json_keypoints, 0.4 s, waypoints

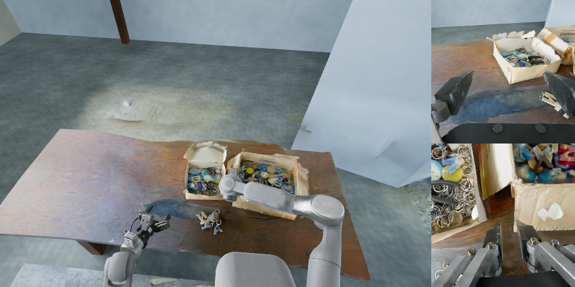R 576 24 108, 40 -5 -92, -6 -100 3, 22. L 420 338 199, 93 -25 -26, -26 -97 0, 88. Camera -52 79 1188, 67 4 -74, 9 -100 3
{"right": {"points": [528.3, 30.1, 217.6, 577.6, 44.9, 107.2, 574.9, 3.1, 108.4]}, "left": {"points": [308.2, 368.0, 230.5, 406.3, 285.9, 199.5, 434.0, 390.5, 199.0]}}

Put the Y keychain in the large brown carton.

{"right": {"points": [423.6, 139.3, 160.9, 462.4, 155.8, 46.6, 458.1, 114.3, 46.8]}}
